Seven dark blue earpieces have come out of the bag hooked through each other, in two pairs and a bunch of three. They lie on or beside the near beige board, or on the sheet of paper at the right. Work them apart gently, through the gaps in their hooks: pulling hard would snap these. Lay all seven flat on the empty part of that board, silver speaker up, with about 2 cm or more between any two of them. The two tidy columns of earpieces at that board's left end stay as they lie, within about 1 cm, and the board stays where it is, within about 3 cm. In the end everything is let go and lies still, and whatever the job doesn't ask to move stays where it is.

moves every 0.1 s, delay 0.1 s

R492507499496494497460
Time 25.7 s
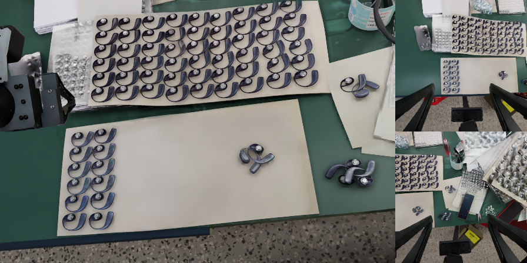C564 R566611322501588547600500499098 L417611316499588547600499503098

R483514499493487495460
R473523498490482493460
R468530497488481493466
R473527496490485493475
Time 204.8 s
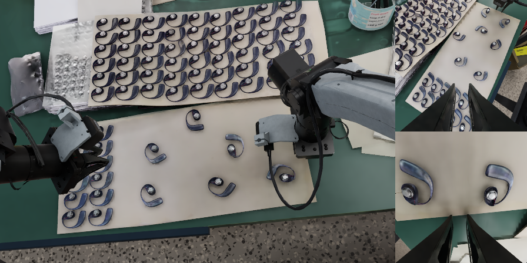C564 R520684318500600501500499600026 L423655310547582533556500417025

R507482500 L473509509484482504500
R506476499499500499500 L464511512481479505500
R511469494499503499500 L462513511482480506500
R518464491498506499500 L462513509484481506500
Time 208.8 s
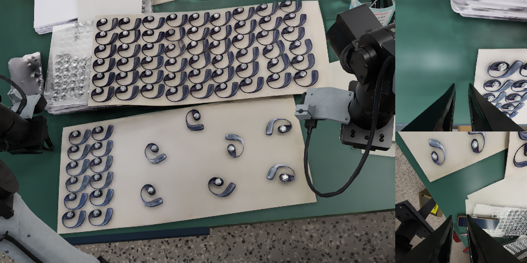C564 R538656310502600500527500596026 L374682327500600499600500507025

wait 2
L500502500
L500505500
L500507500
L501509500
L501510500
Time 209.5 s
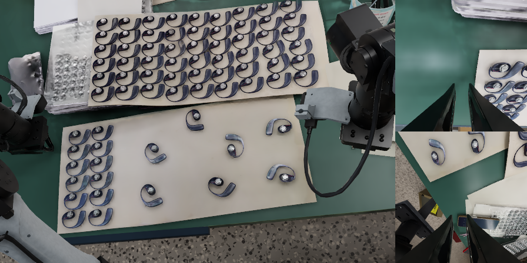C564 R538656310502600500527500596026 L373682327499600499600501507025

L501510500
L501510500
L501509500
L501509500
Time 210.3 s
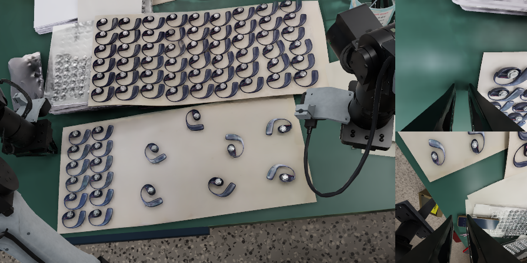C564 R538656310502600500527500596026 L373686327499600499600501507025

hold
L500499500
L500498500
L500497500
L500496500
L500496500
L505498500
L509499500
L509499500
L511499498
L513500496
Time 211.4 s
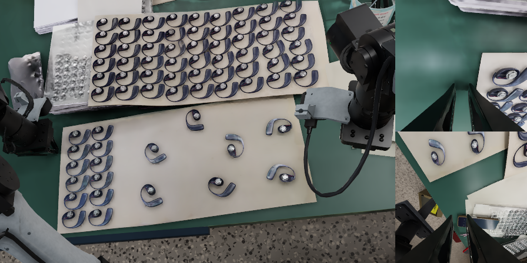C564 R538656310502600500527500596026 L374686327498600499600502508025

L513500495
L514500492
L513499491
L513499489
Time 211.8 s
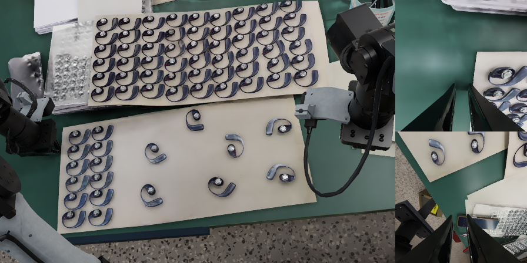C564 R538656310502600500527500596026 L376686327498600500600502507024

L511499491
L510500492
L510500493
L510500493498500497500
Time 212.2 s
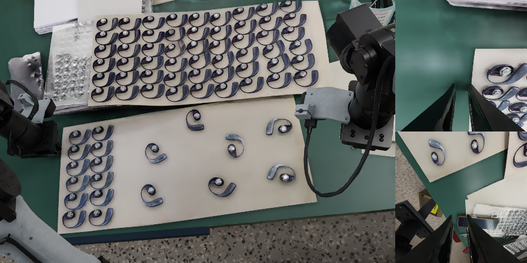C564 R538656310502600500527500596026 L376686326497600501600503508024

L510499493498500497500
L510500493498500497500
L510500493498501497500
L510500493498501497500
L509500493498501497500
L508500494498501497500
L508499495
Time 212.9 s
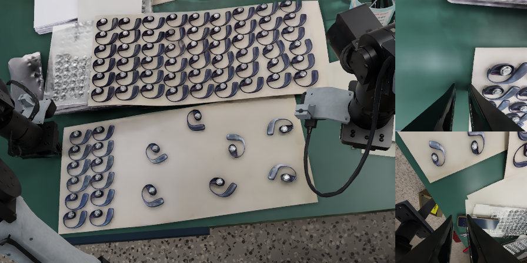C564 R538656310502600500527500596026 L377686326497600500600503508024

L507499495
L507499495
L505499496
L504499498
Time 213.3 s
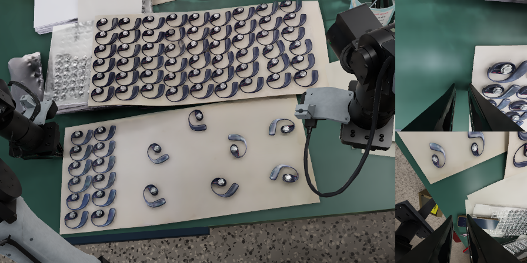C564 R538656310502600500527500596026 L378686325498600499600502507024

L502499499
hold
L499499502
L499499502
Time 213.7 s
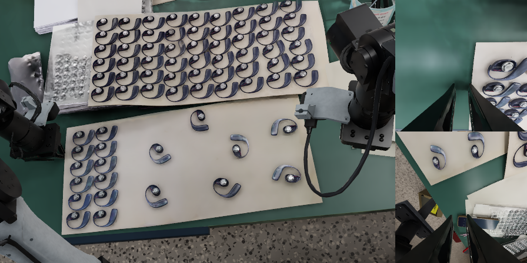C564 R538656310502600500527500596026 L379686324500600498600500507024

L499499502
L490498504
L482497506
L478488505
L474481505
L474465498502499503500
L477451494502499503500
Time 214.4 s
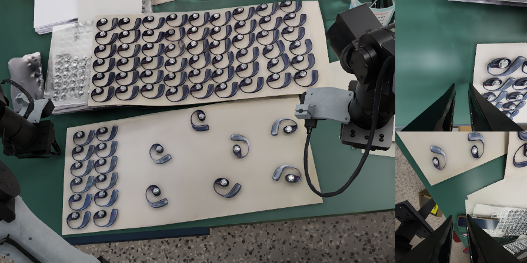C564 R538656310502600500527500596026 L377682324502600498600498506024

L483439490502499503500
L486428489503499504500
L488443492504499505500
L489465495503499504500
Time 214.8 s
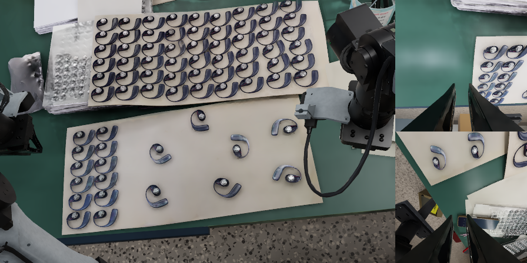C564 R538656310502600500527500596026 L375667321503600497600497507024

L490485497501499503500
L488493501501499504500
L485493504503499505500
L484493505504499505500
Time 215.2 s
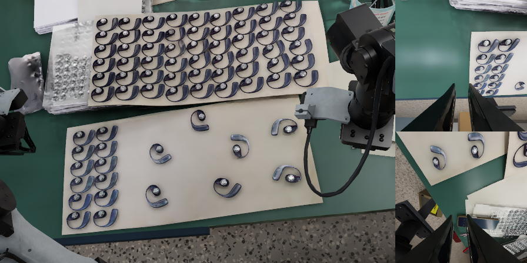C564 R538656310502600500527500596026 L376663319504600496600496506024

L485494505503499505500
L488496505503499505500
L492498504502500504500
L495500502
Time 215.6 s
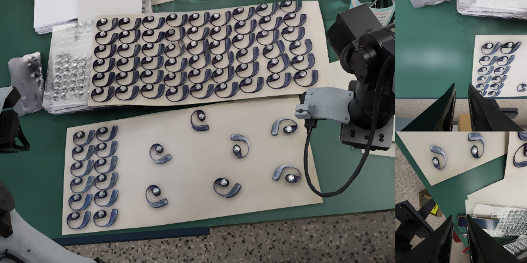C564 R538656310502600500527500596026 L373661320501600499600499507024

L497500501
hold
hold
hold
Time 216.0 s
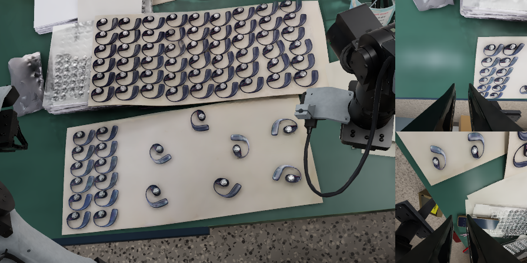C564 R538656310502600500527500596026 L372661321499600500600501507024

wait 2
R495508507500496501500
R489515513500492501500
R482524521500490501500
R477528525501489501500
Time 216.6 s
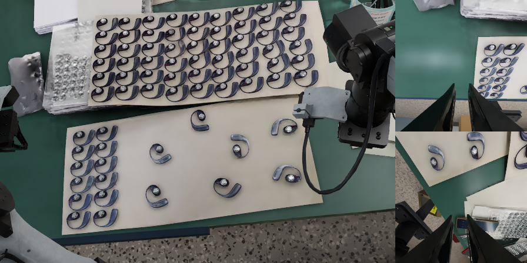C564 R537659312502600498525501597026 L372661321499600500600501507024

R473528528502488502500
R479519523503491502500
R481519521504492502500
R482519518503492502500
